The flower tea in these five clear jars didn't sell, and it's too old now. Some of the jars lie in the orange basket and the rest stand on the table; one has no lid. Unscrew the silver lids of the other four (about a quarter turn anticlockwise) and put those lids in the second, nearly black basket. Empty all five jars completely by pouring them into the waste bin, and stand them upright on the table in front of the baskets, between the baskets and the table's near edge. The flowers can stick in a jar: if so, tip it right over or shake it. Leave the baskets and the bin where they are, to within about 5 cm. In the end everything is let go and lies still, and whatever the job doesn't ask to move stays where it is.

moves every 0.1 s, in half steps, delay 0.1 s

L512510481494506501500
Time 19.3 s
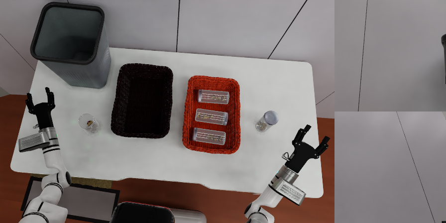C571 R619719312553458574585519450062e560705237 L381742357471486594595490528062e412710248

L524518459488512501500
L518528440486514502500
L515530438484514504500
L520528442485514506500
L520526442484514504500
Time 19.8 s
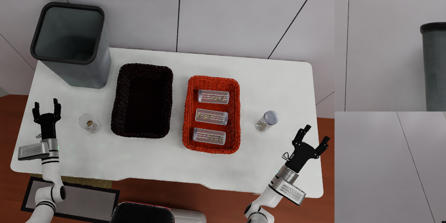C571 R619719312553458574585519450062e560705237 L390748345485496599599494515062e406710230

L522526443484514504500
L522526443484514504500
L524528445484516504500e467474453
L524526445484516504500e467472459
L522524447485514506500
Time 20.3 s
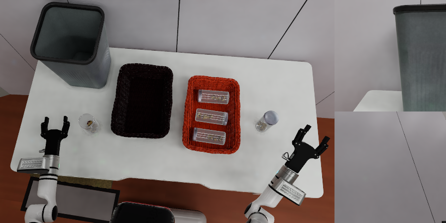C571 R619719312553458574585519450062e560705237 L398754332499509600600497501062e400705216

L527526449484514504500
L533528452484516504500
L535528454484516504500
L542526463484514504500
L541524473486512503500
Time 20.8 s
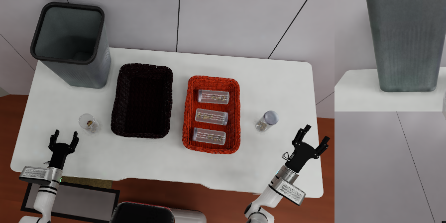C571 R619719312553458574585519450062e560705237 L408761321512523597599499488062e395700209

L531514485490508503500
L525512489492506503500
L527512491492506503500
L525512491492506503500
L519508494494504501500
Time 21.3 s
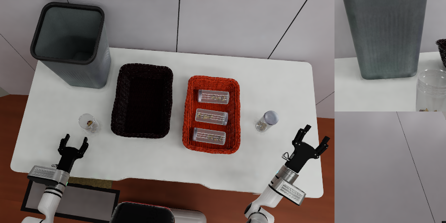C571 R619719312553458574585519450062e560705237 L416764318518530594598500481062e395698207

L515508494
L511506495496502502500
L512506497
L512504501498502500500
L514506500496502500500
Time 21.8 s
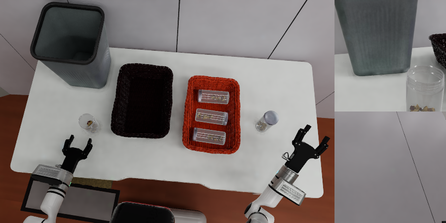C571 R619719312553458574585519450062e560705237 L419765318519533593598500480062e395698206

L516504502
L510502501
hold
hold
hold
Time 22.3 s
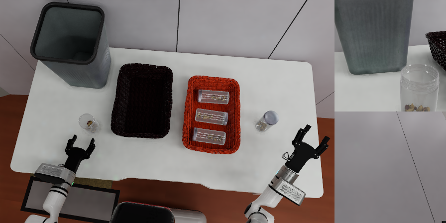C571 R619719312553458574585519450062e560705237 L421766318520534592598500479062e396699207

L504506518
L506510536
L511508549
L513508547
L512506537
L509504529
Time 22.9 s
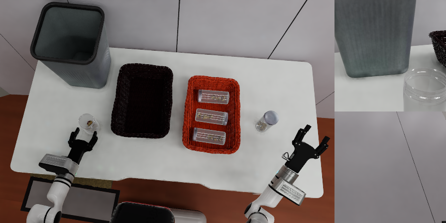C571 R619719312553458574585519450062e560705237 L423768327520534592598500479062e398703213

L507502525
L506502521
L506502517
L503502512
L503502512
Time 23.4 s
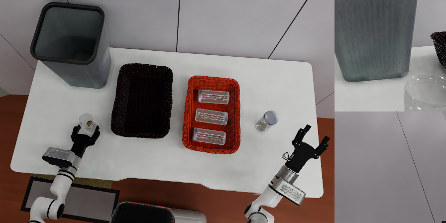C571 R619719312553458574585519450062e560705237 L424769332520534592598500479062e398705217

L502502514
L504502516
L503500510
L503500506500502500479
L501500506500500500479
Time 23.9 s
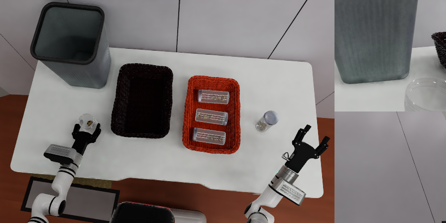C571 R619719312553458574585519450062e560705237 L424769334520534592598500479058e399705219

L498500504500500500484
L500500502500500498484
L500500502500500500484
hold
hold
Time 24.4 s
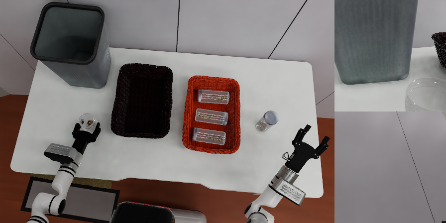C571 R619719312553458574585519450062e560705237 L424769335520534592598500479058e399705219

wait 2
L498484502502500502490
L496468504503502506490
L485444512510502519490
L474428519517504530490
L478414518519504528490
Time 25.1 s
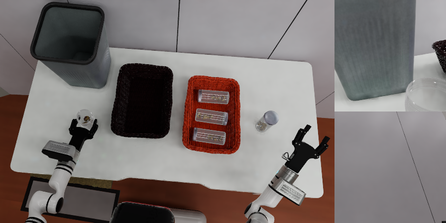C571 R619719312553458574585519450062e560705237 L422761337518531593597512477058e399705217

L480408518517504528490
L478404518517502530490
L478404518517504530490
L482406518517504526490
L480406520517504528490
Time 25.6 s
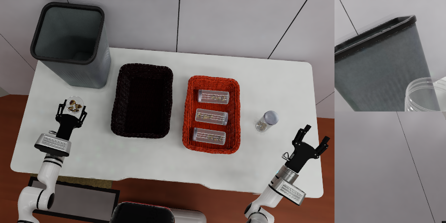C571 R619719312553458574585519450062e560705237 L417736343515520597589540478058e398703212

L480406522515504531490
L483404526515504531490
L487402532517504530490
L488404534517504530490
L488408540515504531490
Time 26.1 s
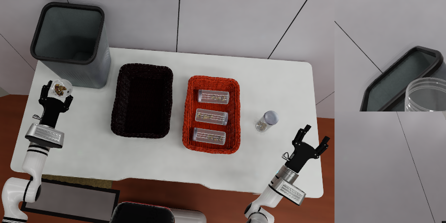C571 R619719312553458574585519450062e560705237 L412710350513508599572567485058e393701217

L491412545516504533490
L495428551513504529490
L497444551511504523490
L496458555511504523490e490498557
L496462559511502523490e495498561
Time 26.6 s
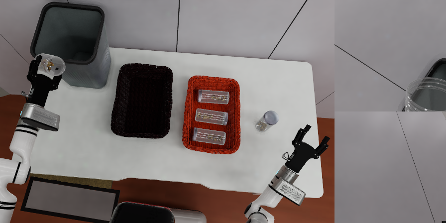C571 R619719312553458574585519450062e560705237 L409694363515501599551586492058e387698229

L501470564507502513490
L501474566508502521490
L499480566508502521490
L501482566508502519490
L501486568508502519490
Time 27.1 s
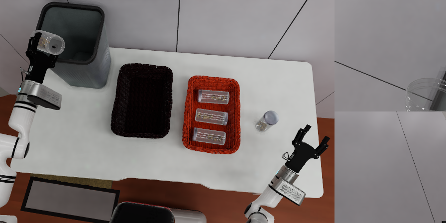C571 R619719312553458574585519450062e560705237 L408689380515498599538592496058e386696245

L503486566508502519490
L504490540505502511490
L504490534505502510490
L500496538505502511490
L502494538505502511490
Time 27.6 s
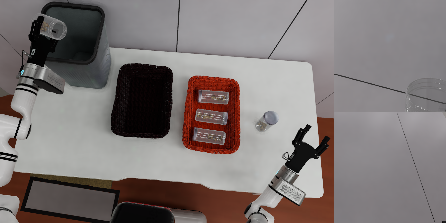C571 R619719312553458574585519450062e560705237 L408689392517495599527596500058e387692256

L503492528503502508490
L502492522503500508490
L500492520503500506490
L502496516502502504490e498484518
L502496514
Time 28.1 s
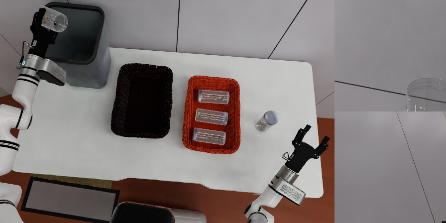C571 R619719312553458574585519450062e560705237 L408688397517495598521598501058e388690263

L498492514502500502490
L502492516503500506490
L502496514
L501496508509498541490
L500496502517496579490
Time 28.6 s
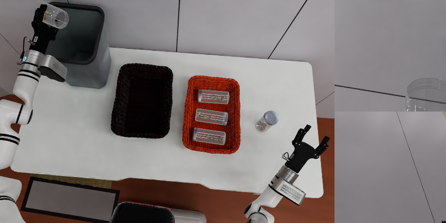C571 R619719312553458574585519450062e560705237 L407687401517494598505600505058e389688266

L504500500517496587490
L504502500515496585490
L502500500515496585490e500500500
L502500500515494587490
L500498500515494585490
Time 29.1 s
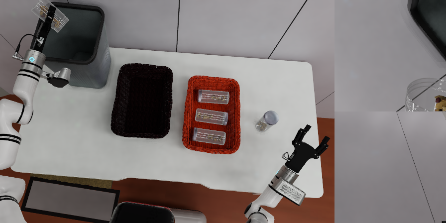C571 R619719312553458574585519450062e560705237 L407688401518494598429569517058e391689266

L502500500515496585490
L502500500515496585490
L502498500517496585490
L502496500509498545490
L500498500503500508490
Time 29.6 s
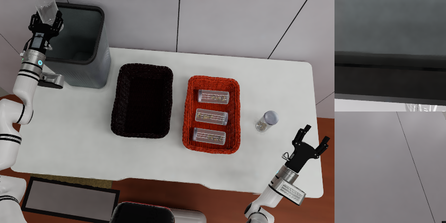C571 R619719312553458574585519450062e560705237 L408688401518494598402504518058e391689266

L502498500493504456490
L502500500484506411490
L502496500483506401490
L498494500483506401490
L498494500483506401490e484480502
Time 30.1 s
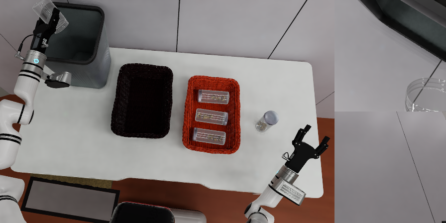C571 R619719312553458574585519450062e560705237 L408689401518494598431570517058e390688266

L500492500483506401490
L498488500492504443490
L498490500501502490490
L498496500
L498496500
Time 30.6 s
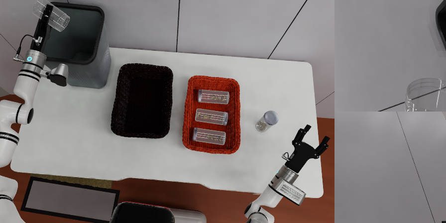C571 R619719312553458574585519450062e560705237 L408688401518494598468594512058e388685267

L500494500
L500496500
L500496500
hold
hold
hold
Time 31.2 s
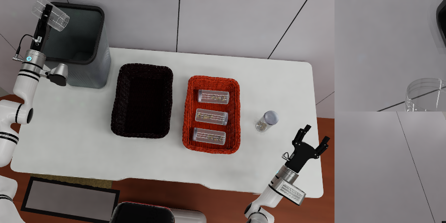C571 R619719312553458574585519450062e561704239 L408688401518493598468594512058e387685266

L520502480489504495490
R498502502496500500500 L538504462481508492490
R496504504492498503500 L543506451479510492490
R495502507489498505500e550444587 L541512447477508492490
R496490515487498505500e543440582 L543510447477508490490
R494496517483496508500 L547514449477510488490
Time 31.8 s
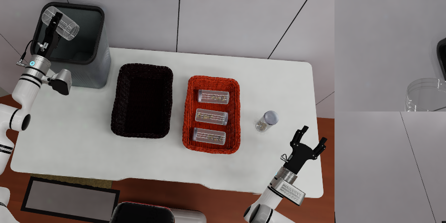C571 R618721313553467578585518450062e567696249 L420688389526509596476597497058e382685260

R490506519475494511500 L545514449477510490490
R488510521469494513500 L543510449479510492490
R484510524467494514500 L545512449477510492490
R484508524467492514500 L543514451477510490490
R484510524465492514500 L543512451479510490490
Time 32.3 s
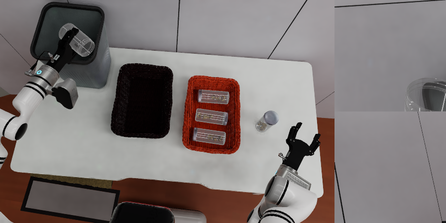C571 R614726317551498586585514450062e572679265 L433691377537525589485597479058e379682256

R486512524465494514500 L543516451479508492490
R484512524467494516500 L543518451479508492490
R482512522466494516500 L545520451479510490490e484470500
R482512520465494514500 L543524451479510490490e484470502
R482508522467494514500 L541522453479510492490
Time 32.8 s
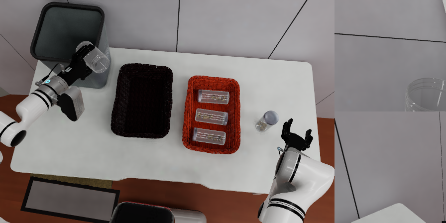C571 R610731321545530584586510450062e572659274 L444695365547537580491592463058e376677256

R482510520466494516500 L543528455479510490490
R482506520467494516500 L543530455479510490490
R480506518467494516500 L543534453479508490490
R478506517466494516500 L543532455481508488490
R478504517465494514500 L545536455481508488490
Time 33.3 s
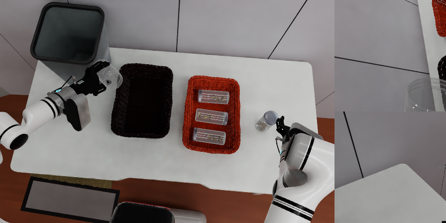C571 R605736325533565568587506452062e567632276 L456703352558546567496584445058e375676257

R480502516467496514500 L541538453479508488490
R479502512465496514500 L543540453479508488490
R477502513465494514500 L541540455481506490490
R481500510465494514500 L541542455481506490490
R486502503465496512500 L541540453481506488490
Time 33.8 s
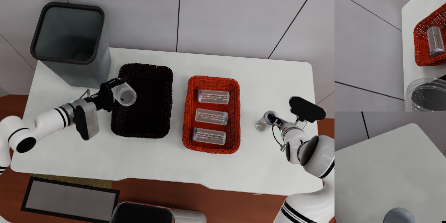C571 R596738329519587545590504456062e569620271 L467712341567551554500573432058e377679257

R494502497465498512500 L539540454481504488490
R487504493463500514500 L539542455483504490490
R491508493467502512500 L541540453483506490490
R483514496473500511500 L541538455483504490490
R487512495485500508500 L539538455483502490490
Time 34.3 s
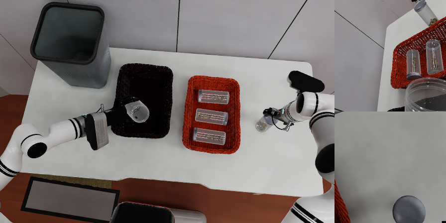C571 R593738329509598518590500457062e576626270 L478722329574552543502562421058e380685255

R493508495 L541538455483502490490
R500504496 L541538455483502488490
L542538457485502488490
L541538455485502490490
L541538455485502490490e517522488
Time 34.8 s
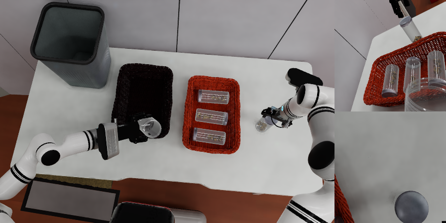C571 R593739329507598516590500457062e575629272 L487731319579551535505551414058e384692252

L542538457485500490490e517522488
L540536457483500490490
L542536457485500490490
L542536459485500490490
L544538457485500490490
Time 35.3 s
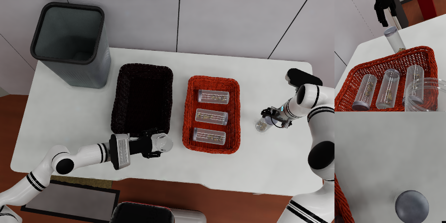C571 R593739329507598516590500457062e575630272 L498742306584548526508537407058e390698249

L546536459485500490490
L546536459483500490490
L546534461485500490490
L548536461485500490490
L550536462483500490490
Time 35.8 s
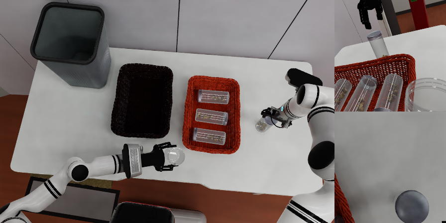C571 R593739329507598516590500457062e575630272 L509751296588544520509524403058e398705245

L553534466483502490490
L557534466483502490490
L561534467483502490490
L563530469485502488490
L540514484489500491490
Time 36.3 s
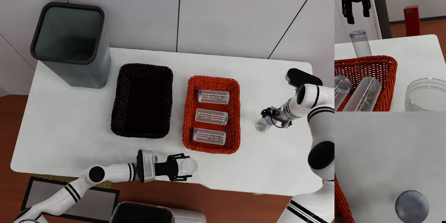C571 R593739329507598516590500457062e575630272 L522761289591539513509511401058e410710244

L539508490489502493490e525502523
L542512495489502493490e530500531
L542512493489502495490
L530504495494502497490
L524504495496502496490
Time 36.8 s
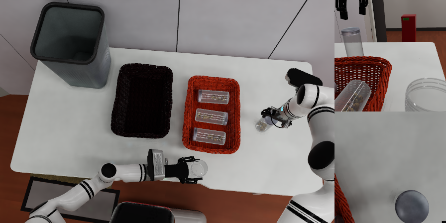C571 R593739329507598516590500457062e575630272 L530764288593536509509503400058e418711248

L520508498
L522508496496502496490
L520506496496502496490e517496522
L513502495e505494524
L504508500
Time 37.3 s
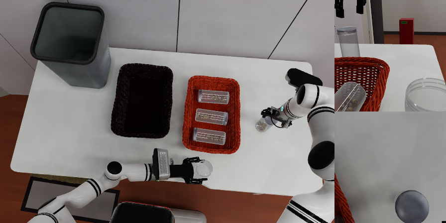C571 R593739329507598516590500457062e575630272 L535766287594534507508500400058e423711250

L498516502
L502514498
L506504495
L506500495500502498514
L506498495e498496514
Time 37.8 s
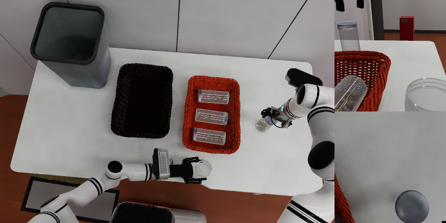C571 R593739329507598516590500457062e575630272 L534769288593535508508501400058e424711251

L504498496e496496515
hold
hold
L502500496
hold
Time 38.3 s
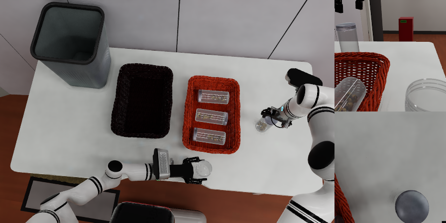C571 R593739329507598516590500457062e575630272 L534769288594534507508500400060e423711253

hold
hold
hold
hold
hold
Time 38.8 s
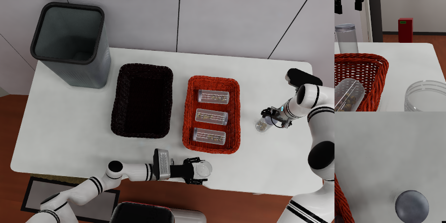C571 R593739329507598516590500457062e575632272 L534769288594534507507500400060e424711253

R507518513
R513536527
R511550523
R508554517
R503546506
R498538498 Le493496513
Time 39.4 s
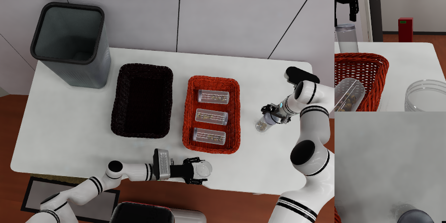C571 R596749334507598516590500457062e573644275 L534769288594534507507500400060e423711253

R498518498500500500475 Le493496513
R500506498500500500475 L498500504
R502498502500500498484
R502498502500500498484
R500500500500498500484
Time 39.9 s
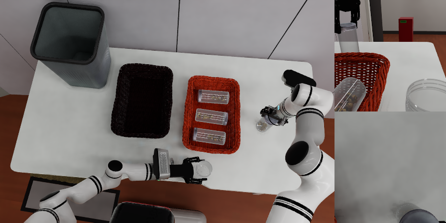C571 R595752334507598516590500457054e573646276 L534769288594534507507500400060e423710254

R500480500
R500460500
R486446503504508500490
R470444497504514504490
R464438498504512504490
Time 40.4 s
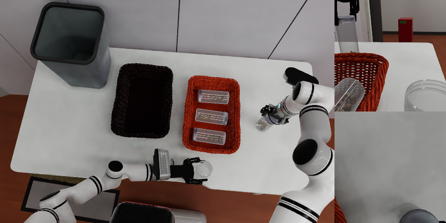C571 R591744332506599516588502452054e573637274 L534769288594534507507500400060e422710254

R468436499506512503490
R464438500506510503490 L482492500e473492511
R466440500505510506490 L464486498e453490509
R458444501505510506490 L444480504
R451450497505512508490 L438478501500496502500
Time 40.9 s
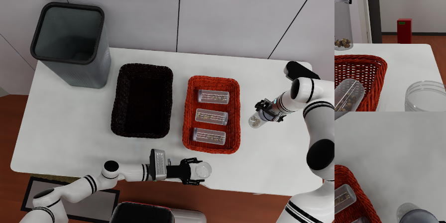C571 R582729331504598518581507442054e571621271 L529766287594534507507500400060e415708256

R442458500505510510490 L443468508507492505500
R442466502505510508490 L450458518511488509500
R436476501503510508490 L457452527511488509500
R434482499503510510490 L457454535511490509500
R434488499503510512490 L460456541513492509500
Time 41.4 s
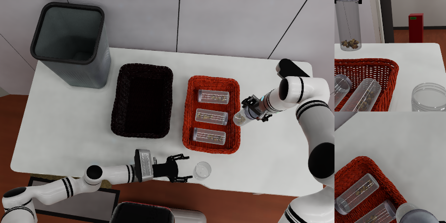C571 R566722330498598521574516434054e566612268 L517755291591538517516507401060e399700258

R434490499505510511490 L462456542511492509500
R432492501505510510490 L465456544511494509500
R432494501503510510490 L467454548511494509500
R430496500503508510490 L469458550509494509500
R431500497503508510490 L471456549511494509500
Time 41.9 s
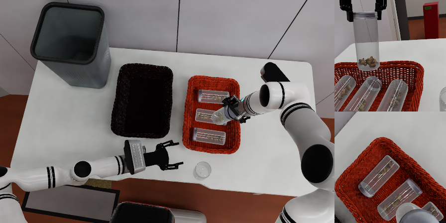C571 R548721329490597524564525427054e561608267 L509744302586543526521516404060e391685270

R432500499503508510490 L471456549511494507500
R432500499503508510490 L473456549509494507500
R431500497503508510490 L478460553509494509500e502428540
R433502497503508510490 L484460552509494509500
R460500500501504506490 L492470533507498505500
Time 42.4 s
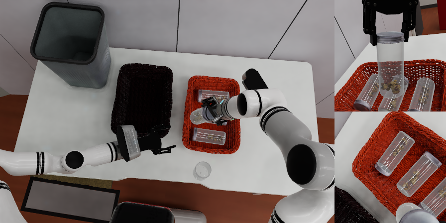C571 R530721328483595527555532423054e555606268 L502734315581547535525525407060e390669279

R468500499500504504490 L497476528506498503500
R464500500503506506490 L497480528504498504500
R460502498503504506490 L499478530504498504500
R470500501 L499484524502498504500
R476500501500502502490 L500488520
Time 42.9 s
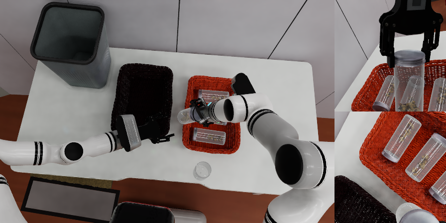C571 R522721328481594529550535421054e551605268 L502729321579549538526529408060e392660284

R480500500500504504490 L502492516502498504500
R484500500 L503494512e513480513
R484500500 L505490510
R482500502502502502490 L503492512
R482500502 L501494510502500502500
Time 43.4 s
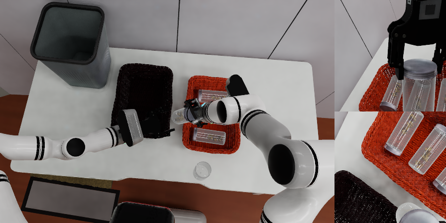C571 R518722328479593530547536420054e549605269 L502728325577550539526531409060e394656286

R490500501 L503494508
R496500500 L502496504
hold
hold
hold
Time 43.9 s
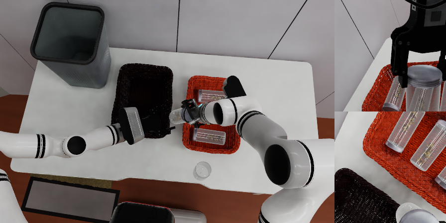C571 R517722328479593530547537420054e547605269 L502727326577550540526532409060e396656287

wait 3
L517514506
L534524512500500498500
L533516505
L528512503
L529512507500502498500
L529512505
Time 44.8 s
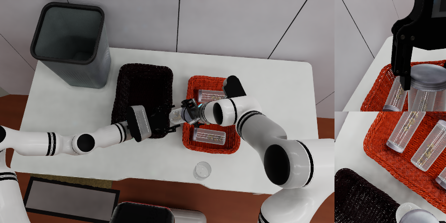C571 R517722328479593530547537420054e547605269 L508732329577549540527532409060e400660289

L524508501
L518504500
L516504500
L516506502
L516506500
